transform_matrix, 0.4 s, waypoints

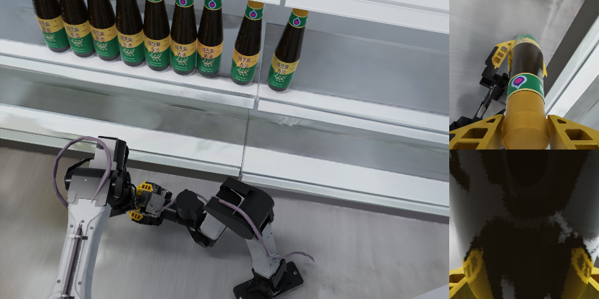R 351 40 111, 68 73 -12, 71 -61 36, 61. L 296 70 274, 31 -19 -93, 94 -10 33, 32. Camera -130 81 1108, 46 -30 -84, -41 -91 10
right matrix: -0.189 0.711 0.677 0.351 0.323 -0.606 0.727 0.040 0.927 0.356 -0.115 0.111; gripper: 0.061
left matrix: 0.155 0.938 0.309 0.296 0.977 -0.100 -0.188 0.070 -0.146 0.331 -0.932 0.274; gripper: 0.032

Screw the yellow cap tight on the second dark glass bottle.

right matrix: -0.180 0.708 0.682 0.353 0.318 -0.614 0.722 0.039 0.931 0.347 -0.115 0.112; gripper: 0.020
left matrix: 0.165 0.938 0.305 0.304 0.978 -0.116 -0.173 0.069 -0.126 0.327 -0.936 0.262; gripper: 0.000
